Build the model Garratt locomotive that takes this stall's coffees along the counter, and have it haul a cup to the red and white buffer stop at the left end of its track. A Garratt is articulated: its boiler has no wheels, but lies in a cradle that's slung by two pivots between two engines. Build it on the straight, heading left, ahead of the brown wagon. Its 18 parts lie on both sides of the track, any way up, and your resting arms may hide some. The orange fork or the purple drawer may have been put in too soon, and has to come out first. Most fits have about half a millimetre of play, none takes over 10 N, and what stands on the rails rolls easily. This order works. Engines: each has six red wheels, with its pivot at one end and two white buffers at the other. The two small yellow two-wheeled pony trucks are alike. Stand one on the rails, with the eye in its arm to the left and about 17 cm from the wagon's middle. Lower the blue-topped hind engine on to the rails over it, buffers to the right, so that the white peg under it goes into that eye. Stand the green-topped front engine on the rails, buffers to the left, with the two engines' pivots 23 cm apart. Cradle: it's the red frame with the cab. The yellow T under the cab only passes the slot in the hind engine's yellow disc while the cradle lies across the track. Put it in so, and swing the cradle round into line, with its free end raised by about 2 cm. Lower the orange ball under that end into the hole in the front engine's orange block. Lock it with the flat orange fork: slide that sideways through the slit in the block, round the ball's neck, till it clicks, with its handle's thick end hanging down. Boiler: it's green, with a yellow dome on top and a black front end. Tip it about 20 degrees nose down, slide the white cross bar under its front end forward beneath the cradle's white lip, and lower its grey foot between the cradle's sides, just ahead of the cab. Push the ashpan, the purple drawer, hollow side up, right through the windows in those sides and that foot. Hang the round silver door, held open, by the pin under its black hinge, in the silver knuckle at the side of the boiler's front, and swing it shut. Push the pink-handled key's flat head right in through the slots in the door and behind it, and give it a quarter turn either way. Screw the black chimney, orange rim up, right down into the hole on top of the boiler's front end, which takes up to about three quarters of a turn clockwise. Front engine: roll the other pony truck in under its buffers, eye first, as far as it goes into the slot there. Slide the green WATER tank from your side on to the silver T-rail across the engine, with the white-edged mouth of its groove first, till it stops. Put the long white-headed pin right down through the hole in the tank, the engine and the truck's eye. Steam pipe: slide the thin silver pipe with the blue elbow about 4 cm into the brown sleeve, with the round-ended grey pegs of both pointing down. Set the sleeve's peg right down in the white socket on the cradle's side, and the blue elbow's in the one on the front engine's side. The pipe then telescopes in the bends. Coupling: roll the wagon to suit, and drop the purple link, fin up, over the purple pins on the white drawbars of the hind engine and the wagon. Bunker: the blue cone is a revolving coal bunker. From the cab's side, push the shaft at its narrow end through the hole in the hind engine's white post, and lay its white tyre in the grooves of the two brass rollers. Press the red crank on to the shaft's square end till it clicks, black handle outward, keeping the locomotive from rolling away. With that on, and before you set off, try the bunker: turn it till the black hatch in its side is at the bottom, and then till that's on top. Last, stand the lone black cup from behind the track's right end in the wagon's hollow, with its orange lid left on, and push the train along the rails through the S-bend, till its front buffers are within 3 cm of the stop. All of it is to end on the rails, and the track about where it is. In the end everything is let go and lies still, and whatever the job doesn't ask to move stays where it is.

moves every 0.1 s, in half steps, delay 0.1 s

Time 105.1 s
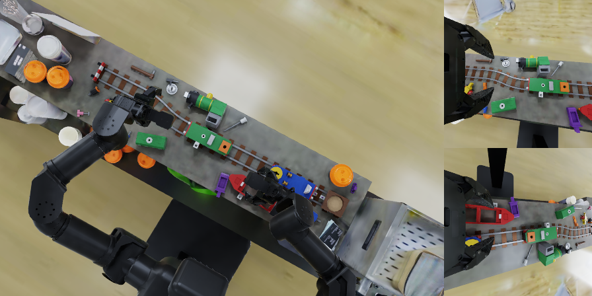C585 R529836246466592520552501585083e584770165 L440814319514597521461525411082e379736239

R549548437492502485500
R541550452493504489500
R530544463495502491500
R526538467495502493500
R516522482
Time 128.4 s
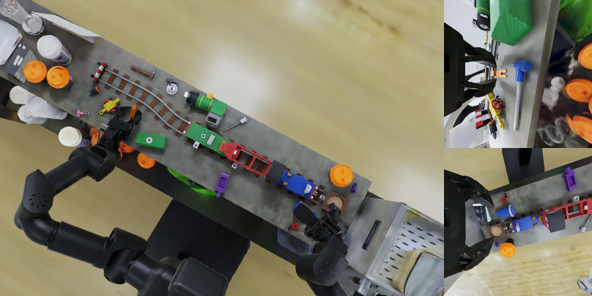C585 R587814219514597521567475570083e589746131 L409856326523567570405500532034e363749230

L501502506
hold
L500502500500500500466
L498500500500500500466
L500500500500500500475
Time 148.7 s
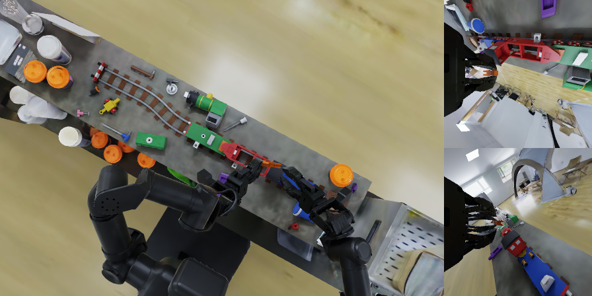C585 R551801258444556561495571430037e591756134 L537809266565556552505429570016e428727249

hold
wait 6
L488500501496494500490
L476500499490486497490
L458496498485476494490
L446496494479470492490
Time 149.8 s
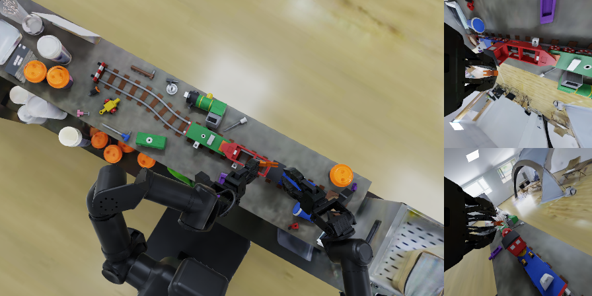C585 R551800257444556561495571430037e591756133 L533810266561558554500432574016e426727249

L432494495475464491490
L422494494471458491490
L418494493469456489490
L418494493469456489490
L418496495469454491490
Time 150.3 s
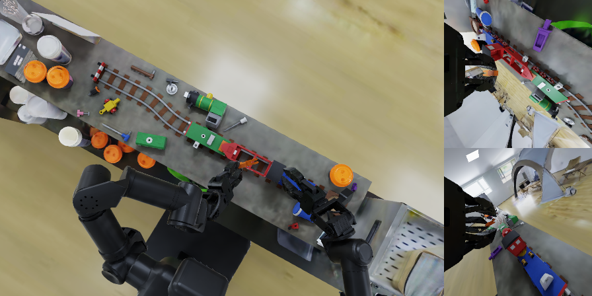C585 R551800257444556561495571430037e591756133 L512810264544570556463457582016e412729249

L418496495469454491490
L422508496471454489490
L426518496471456489490
L444558494469458491490
L462586496469458491490
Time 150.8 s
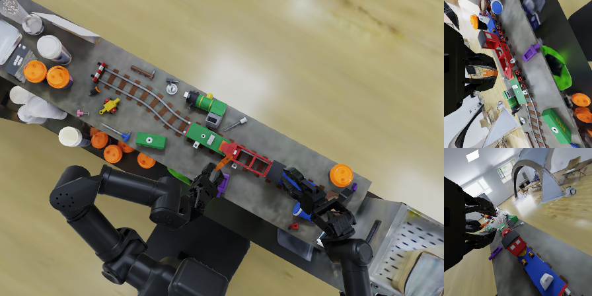C585 R551800257444556561495571430037e591756133 L496813263530580551432481571016e399735250

L475612491472464497490
L485614492476470497490
L491596491482478498490
L491578491484484500490
L495560493488488499490
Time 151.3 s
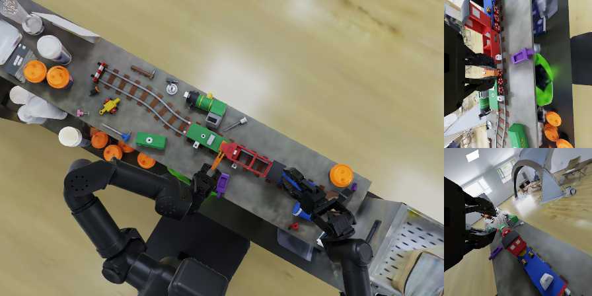C585 R551800257444556561495571430037e591756133 L492835262522588542414497552016e400745256

L496550498492488499490
L496528498494494499490
L498512498
hold
hold
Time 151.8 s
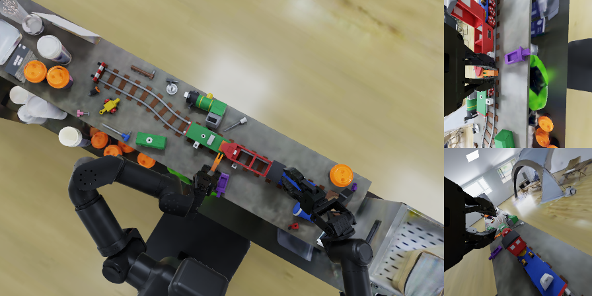C585 R551800257444556561495571430037e591756133 L492843262521590538412500547016e403748258

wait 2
L500504500502500502490
L500508500
L500510500
L498506502
L500504502
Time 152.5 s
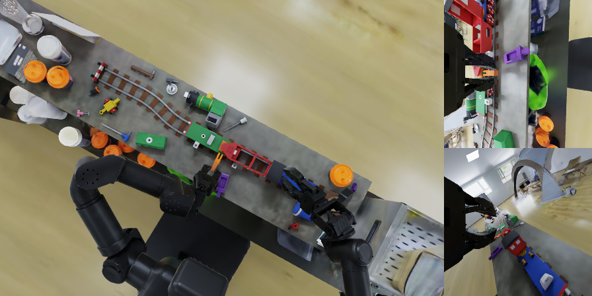C585 R551800257444556561495571430037e591756133 L492845262520590539412499547016e404749259

L502504502
L502506502
L502504502
L502502502
L502502504
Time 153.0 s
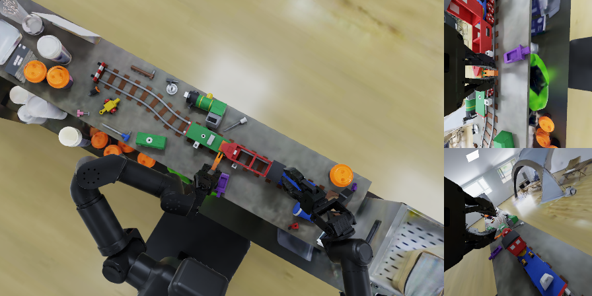C585 R551800257444556561495571430037e591756133 L492845263520590539411500547016e404749259

L502502504
L502502502
L502502500
L502502500
L502502502
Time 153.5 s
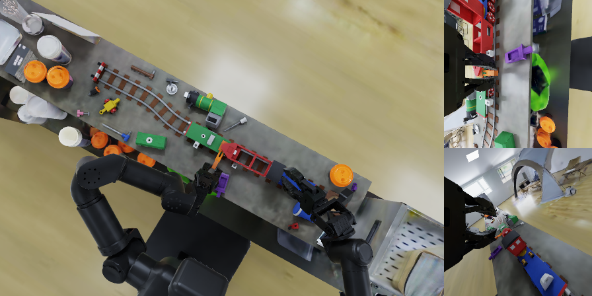C585 R551800257444556561495571430037e591756133 L493845264520590539411500546016e405749259

L502502502
L502502502
L502502502
L502502500502500500490
hold
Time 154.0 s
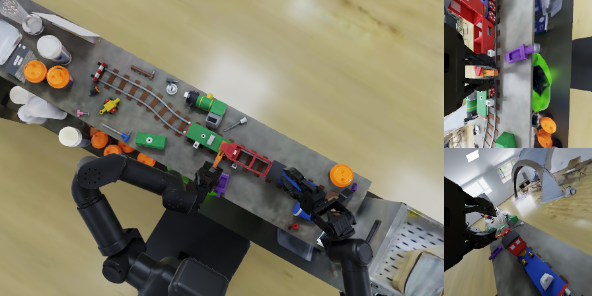C585 R551800257444556561495571430037e591756133 L493845265520590539411500546016e405749259

L498502496
L498500496
L498500496
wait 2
L502502502
L505502509502502498490
L507504513504502498490
L507504513504502498490
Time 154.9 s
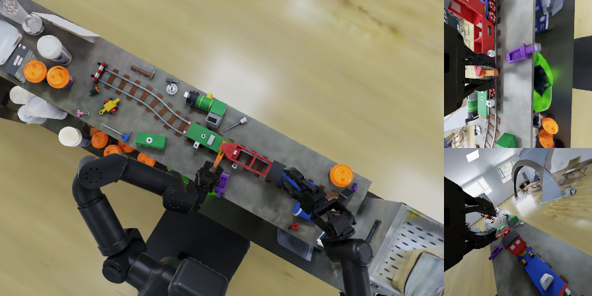C585 R551800257444556561495571430037e591756133 L494845266521589541412499547016e406749259

L506502515
L506502515
L506502515
L507502513502498498490
L505500513
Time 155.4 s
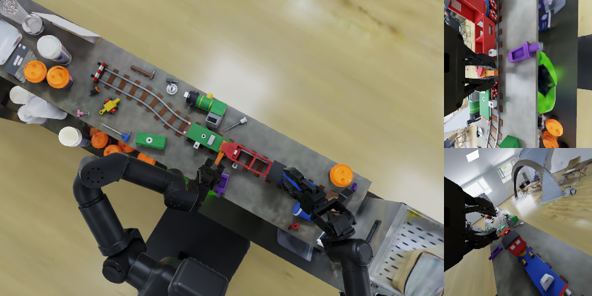C585 R551800257444556561495571430037e591756133 L495846269522588542412499548016e406749259

L505500511
L505500511
L505500511
L505500511
L505500511
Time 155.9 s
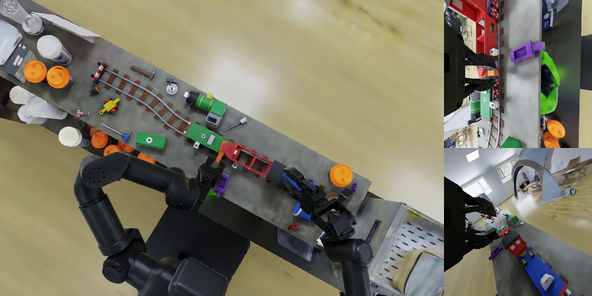C585 R551800257444556561495571430037e591756133 L496846270522588543412499548016e407749260

L503500508
L503500508
L503500508
L503500508
L503500508
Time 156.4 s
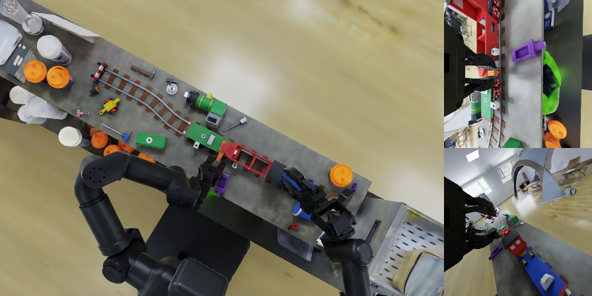C585 R551800257444556561495571430037e591756133 L497846272522588543412499548016e407749260

L503500508
L505500509
L505500509
L503500508
L503500506
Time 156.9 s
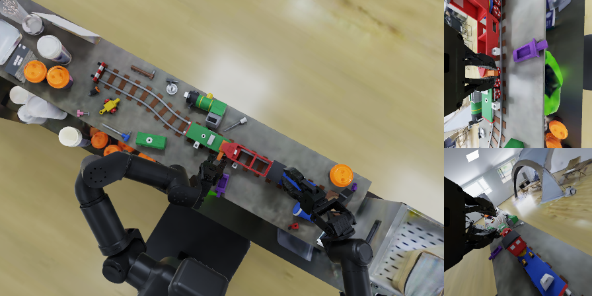C585 R551800257444556561495571430037e591756133 L498846273522588543412499548016e408749260

L503500506502500498490
L503500506
L502500504
hold
hold
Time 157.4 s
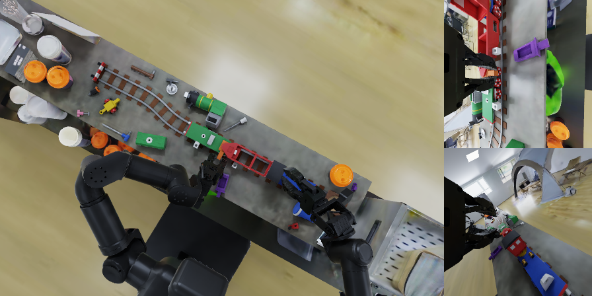C585 R551800257444556561495571430037e591756133 L498846273523587543412499548016e408749260

hold
hold
L500500500500500500514
hold
L500500500500500500516
L500500500500500500509
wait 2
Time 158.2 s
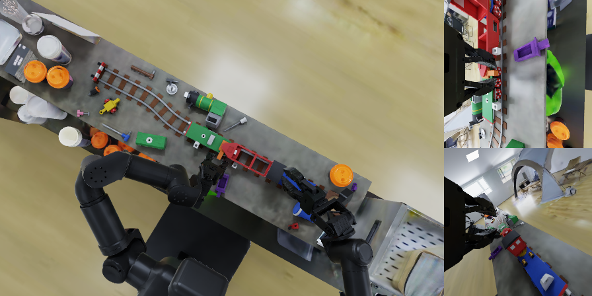C585 R551800257444556561495571430037e591756133 L498846274523587543412499548032e408749260

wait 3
L496494496
L495486491
L494474485
L492464483
L494468485
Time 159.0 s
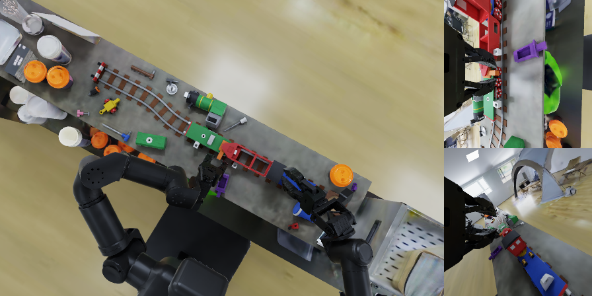C585 R551801257444556561495571430037e591756133 L497843272522587543412499547032e407748259

L495474489
L496486496
L500492498
hold
hold
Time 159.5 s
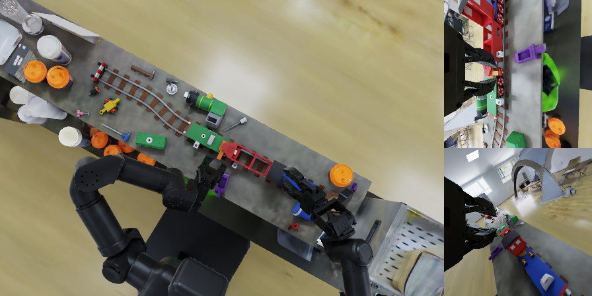C585 R551801257444556561495571430037e591756133 L496839270523587543412499548032e404747258

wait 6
R500492496493504505500 L494494515496494498500
R501482490487508511500 L488488533492488495500
R502474484476514514500 L486480557491478489500
R502472482470518519500 L483478567487472487500
R498474484463520522500 L481482566486468484500
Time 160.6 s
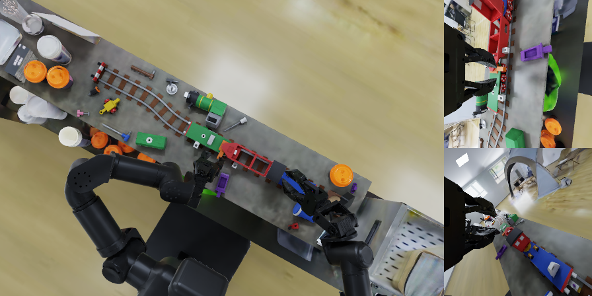C585 R552798255443559557483560422037e591754132 L493837276522589540408505539032e399748257

R500480484459524524500 L483486565486466482500
R496484485457524526509 L484492559484462482509
R495488487457524526509 L482494558482460482509
R499492492455524525512 L482498554482462482513
R499494492455524525508e490484535 L484500555482460482509
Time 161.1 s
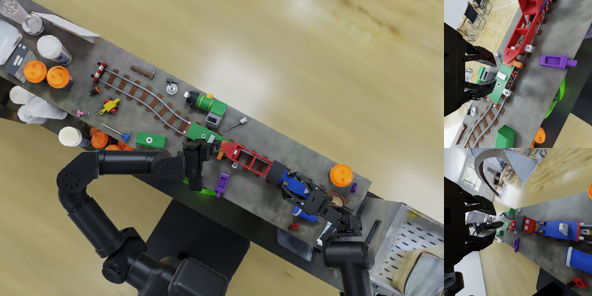C585 R552795250440565546454518413044e589748135 L489834290523591534403523507039e392752255

R499496492457524526509e490486539 L484500553482460482511
R495496491457524528506 L484500553482460480508
R499500492455524525508 L482502552482460480510
R501500492455524525506 L481504550480460482507
R501500492455524525509 L483506550482460482511
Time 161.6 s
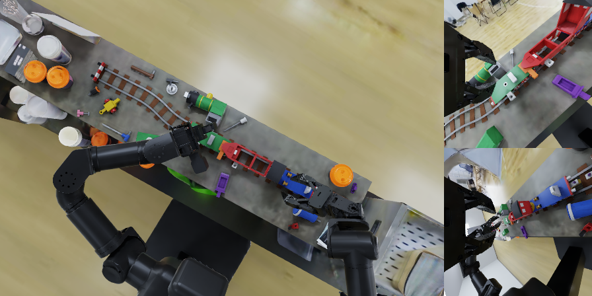C585 R552794247432565533437471428055e586743144 L486834302528592527412536469054e388756255

R501500492453526525507 L482506552482462482508
R499502490453526525510 L481510550482464484511
R499504490455524525508e484506553 L480512554484464484507
R501504486459522524506e487510543 L480518552485464486507
R499502486465520522500 L478524554485464486500
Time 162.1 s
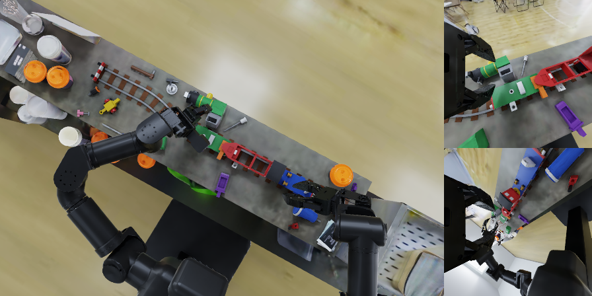C585 R552794243423560523436432463067e582741155 L482835313535591522433540438067e388759255

R501504486474514515500 L480530552485468486500
R501504486481510510500 L480536552485470486500
R499504492489506505500 L481540548489476491500
L483542542491480493500
L488538533492484495500
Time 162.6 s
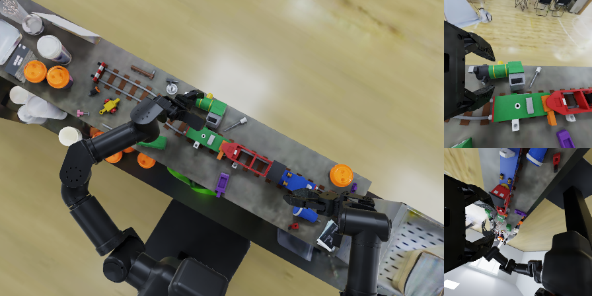C585 R552794240419555521441421482068e580742159 L479842325540589520456538419070e389763257

L487534531492486495500
Re494490503 L492520517496492498500
Re494490503 L493510509
L498504502
hold
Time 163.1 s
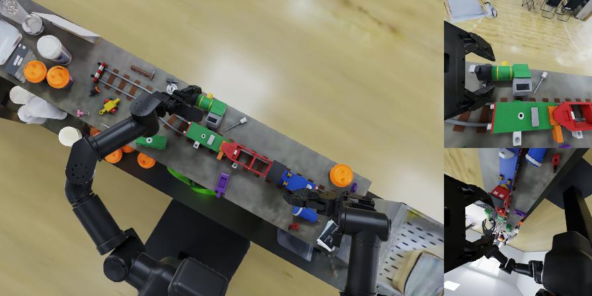C585 R552794240420555522441421483068e580741159 L477847330541589520463536414070e392765258

L498504500
L498504502
L498504502
L498504502
L498504502
L498502502
L498504502
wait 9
L502504502
L504510504
L504514504
L504512504500498500500
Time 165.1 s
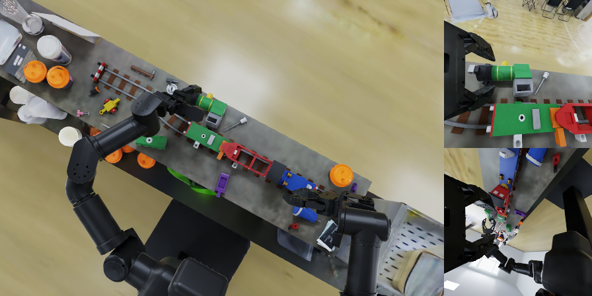C585 R552794240419555521441421482069e580741160 L477849331540589520463536414070e393766259

L504510502
L504510502
L504508502500500502500
L504506500
L504506500
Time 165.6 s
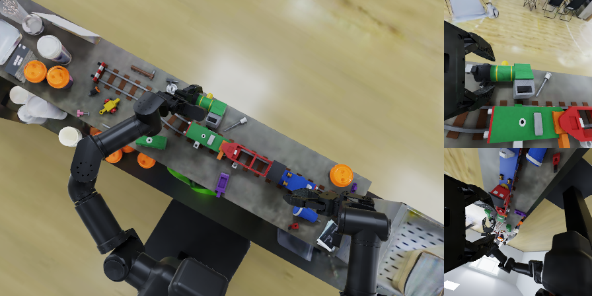C585 R552794240419555521441421482069e580741160 L478851332539589521463536414070e394766260

L502508502
L504506500
L504506498
L504504498
L504504498
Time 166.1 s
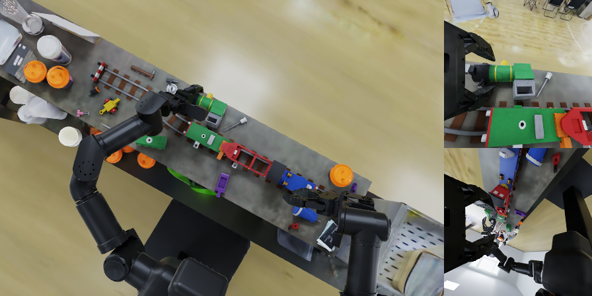C585 R552794240419555521441421482069e580741160 L478853332539590521464536414070e396767260

L504504500
L504504500
L504504500
L504504498
L504504498
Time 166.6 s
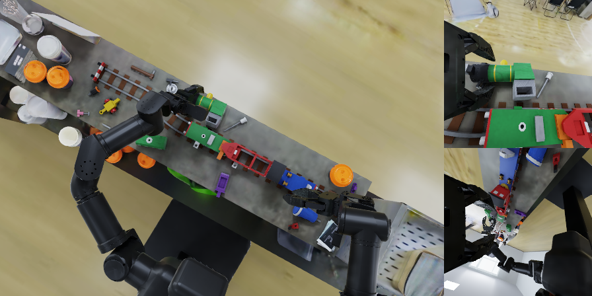C585 R552794240419555521441421482069e580741160 L479854332539590521464536414070e396767260

L504504498
L504504500
L504502500
L502500498500500498460
L502500498500500498460
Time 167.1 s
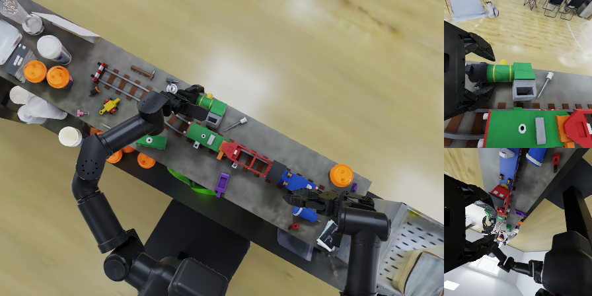C585 R552794240419555521441421482069e580741160 L479855333539590521464536414067e397767261

L502500496500500500460
L500500498500500500460
L500500498500500500460
L500500498500500500460
hold
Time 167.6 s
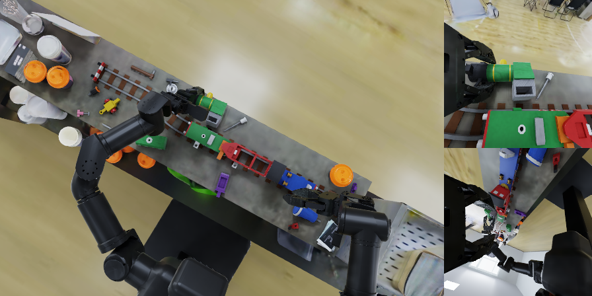C585 R552794240419555521441421482069e580741160 L479855333539589522464537414052e397767261

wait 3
L505484490500502498490
L510468485500504496490
L512456485502504496490
L513450489503504494490
L515448488503506494490
L515446488505504494490
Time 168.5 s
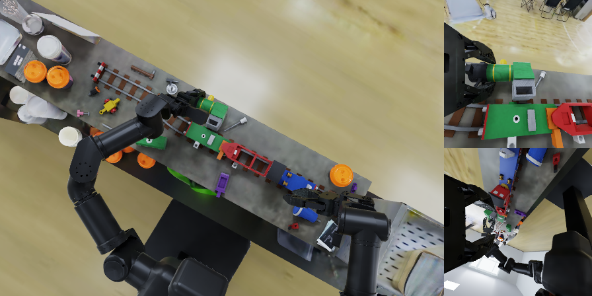C585 R552794240419555521441421482069e580741160 L481848329541589521462538415052e394765259

L518436484505506492490
L520426478505508492490
L525404473507508491490
Re494490501 L532390465507510489490
Re494488501 L539382454508512485490
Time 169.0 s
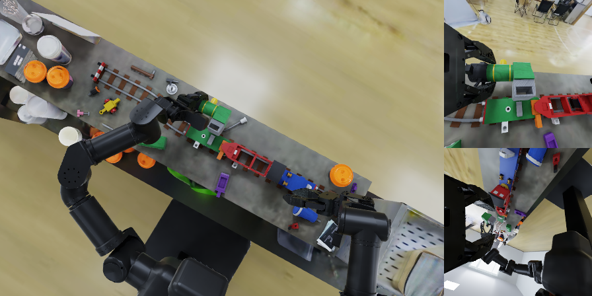C585 R552794240419555521441421482069e580740160 L485833322547586521459542419052e388762256

L544384444510514485490
L554406427510518483490
L561426414512518481490
L565456402512520481490
L570472395512522481490
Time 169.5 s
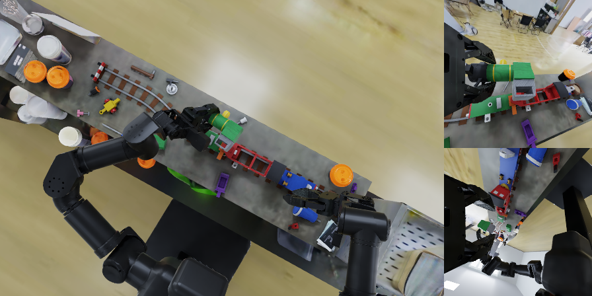C585 R552794240419555521441421482069e579739160 L498812305560577520455554428052e383759253

L570486393510520483490
L568492393510520483490
L568496391510520483490
L570498387510522483490
R485506504 L570498387510520485490
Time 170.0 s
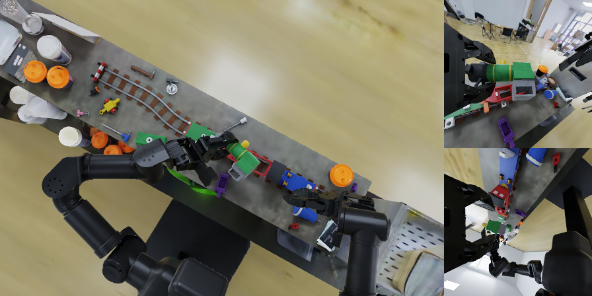C585 R552794240419555521441421482069e579739160 L515809279575564516454567442052e383759253

R473512509 L568498389507518487490
R454520515500498502500 L561498400505516490490e548498525
R444528520 L553498415505512492490e550498523
R440536518 L541496436503508492490
R442536514498498500500e497506514 L532498447503508494490
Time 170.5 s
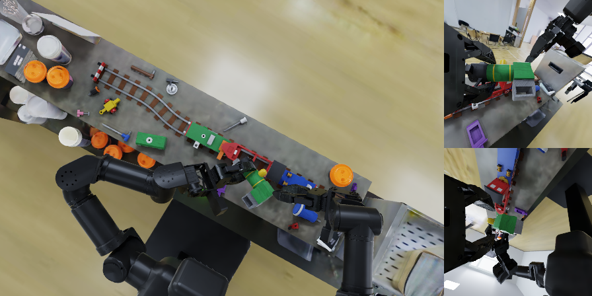C585 R543798244419555521442421482069e579740161 L530809256582556510455575451052e393758258

R455530509e497506512 L517496476
R465526506 L507496489
R484516502 L504494500
R494506499 L504494500
L504494500
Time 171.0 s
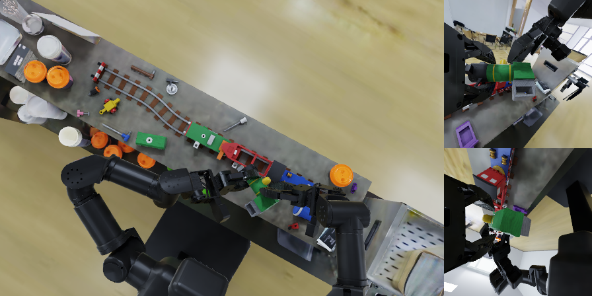C585 R534804245419555520442420482069e578742163 L532810251583555508454576453052e396757259

L504494500
L504494500
L502496500
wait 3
R490508503
R481516504
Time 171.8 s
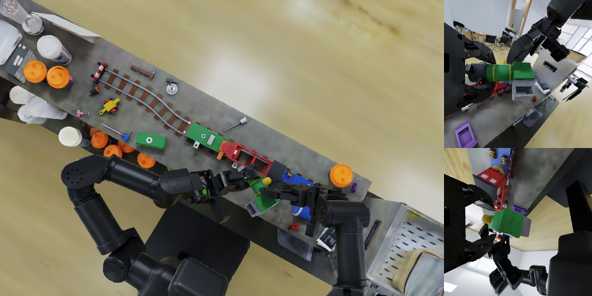C585 R534804246419555520442421482069e578742163 L533809251583555508455576453052e397757259

R478518502498500504500
R486510501
R488510501
R488508503
R486510501
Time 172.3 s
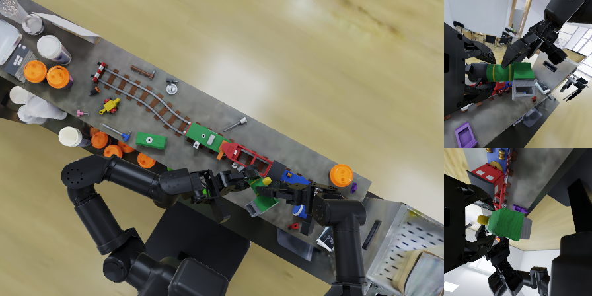C585 R530807247418554521443420483069e579743164 L533809251583555508455576453052e397757259

R486508502
R486508501
R486508501
R490506499
R496504500498498500460
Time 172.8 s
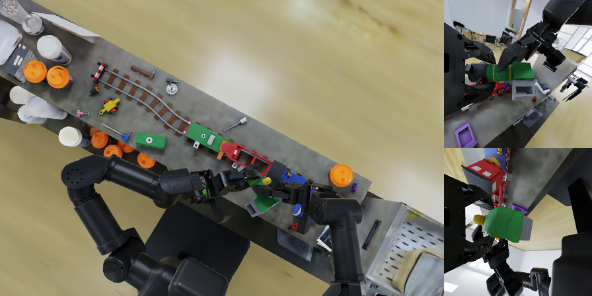C585 R528809247418554521443420483069e578744165 L533809251583555508455576453052e397757259

R498502500500498500460
R498502500500500500460
R498502500500500500460
R498502498500500500460
R498502498500500500460
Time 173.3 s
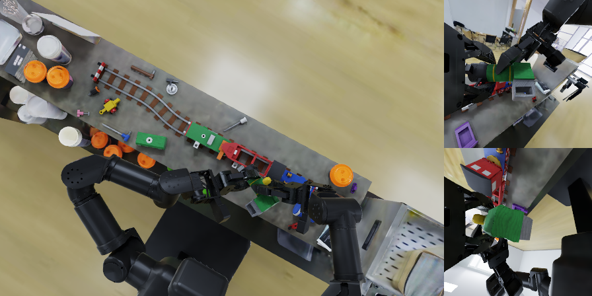C585 R527809247418554520443420483052e578744165 L533809251583555508455576453052e397757259

hold
hold
hold
hold
L500498500500500500519
L500498500500500500519
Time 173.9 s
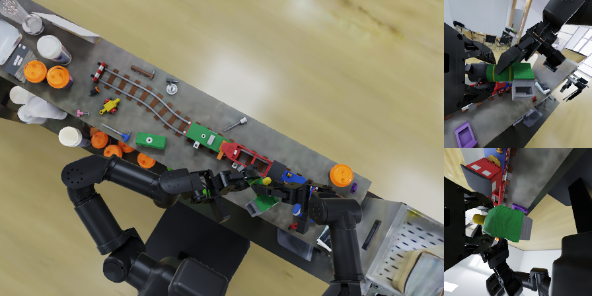C585 R527809247418554521443420483052e578744165 L533809251583555508455576453052e397757259

L500498500500500500518
L498504502500498502509
R500496502 L498506502
R500496502 L498506500
R500496502 L498506500
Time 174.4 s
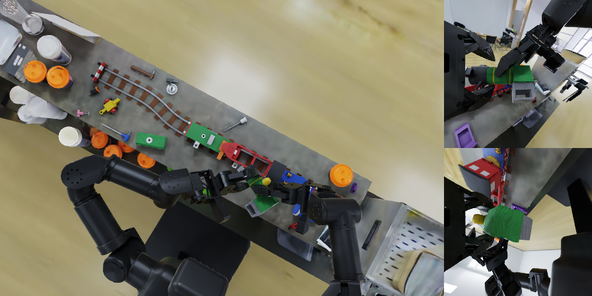C585 R527810247418554520442420483052e578744165 L533808251584554509456576453070e396757259

R500498502 L498506500
L486498499
L474492497
L456480495
L447472492
L454472493
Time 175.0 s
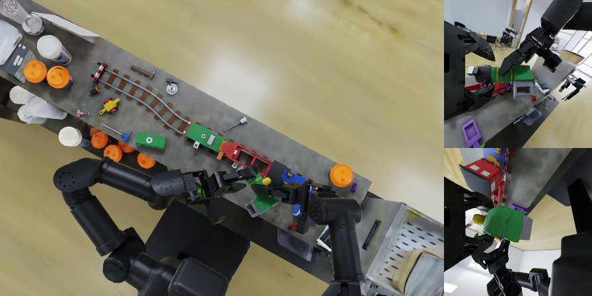C585 R527809247418554520443420483052e578744165 L527805250583555509455576453070e391757257

L464478494
L480492496
L492500497
L496506498
L496506498
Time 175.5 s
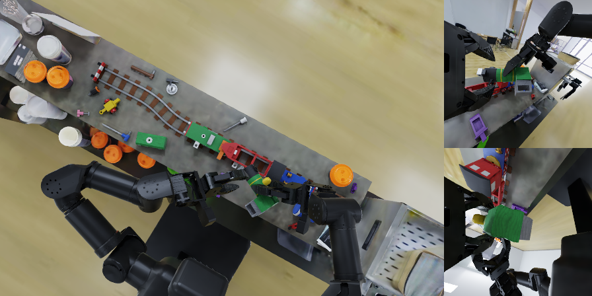C585 R527809247418554520443420483052e578744165 L522801250584554509455576453070e383758253

L498506498
L498506498
L498506498
L498506498
L498506498
L498506498
L498506500
L498504498
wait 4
L487490513498500504500
L475478526495498506500
R500480500502498496490 L462454552493492507500
R500460500505496494490 L449448561491490511500
